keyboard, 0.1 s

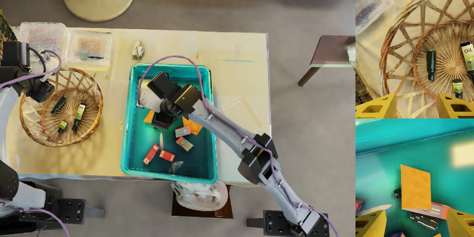R -62 1019 342, -38 92 12, 25 -3 97, 55. L -428 935 402, -5 95 32, 80 23 -55, 35. Camera 1116, 0 95 30, 100 0 0

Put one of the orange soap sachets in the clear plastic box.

R> a1 f3 w1 x1 L> x1
